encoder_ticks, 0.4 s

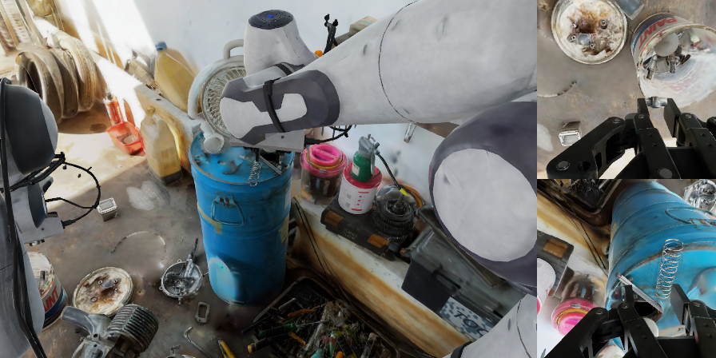R joints 0 0 23 -122 -9 134 37, 548 -29 624, 23 -3 -97, 14 99 1, 40. L joints 17 31 13 -124 -2 170 0, 527 580 363, 17 21 -96, -48 87 10, 22. Camera -110 5 1150, 74 -4 -67, -3 -100 2
2051,2044,2314,657,1946,3567,2467,40,2240,2405,2196,635,2020,3979,2051,22

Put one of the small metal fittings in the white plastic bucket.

2069,2131,2321,745,1896,3538,2516,40,2232,2531,2234,754,1990,3976,1979,0
